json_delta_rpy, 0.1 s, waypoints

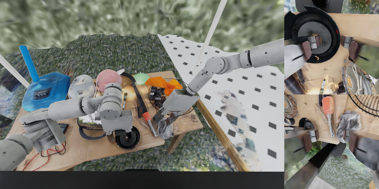R 426 -120 814, -9 37 -93, 21 -90 -38, 101. L 354 143 720, -7 6 -100, -15 99 7, 83. Base. Head 0 50. Camera 62 -2 1522, 64 0 -76, 0 -100 0

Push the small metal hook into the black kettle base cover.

{"right": {"position": {"x": 6.7, "y": 49.7, "z": 5.0}, "rotation": {"roll": -0.5, "pitch": 0.1, "yaw": 2.8}}, "left": {"position": {"x": 0.1, "y": -0.1, "z": -0.1}, "rotation": {"roll": -0.6, "pitch": -0.2, "yaw": -0.5}}, "base": {"forward": 0.0, "left": 0.0, "turn_left": 0.3}, "head": {"pan": 0.3, "tilt": 0.1}}
